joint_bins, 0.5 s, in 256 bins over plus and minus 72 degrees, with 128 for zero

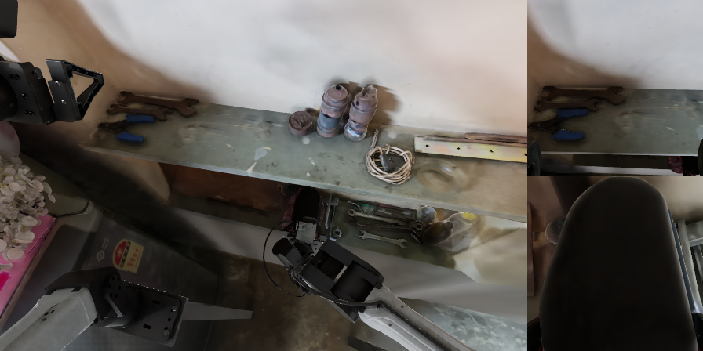R joints 61 208 120 41 46 40, 326 31 78, 86 7 -51, 6 -100 -5, 89. L joints 19 50 64 -49 14 11, 268 359 766, 83 3 -56, 3 -100 -1, 98. Camera 57 -1 1013, 41 20 -89, 23 -97 -11

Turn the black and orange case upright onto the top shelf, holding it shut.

129 128 128 127 129 129 213 128 128 128 128 128 128 255
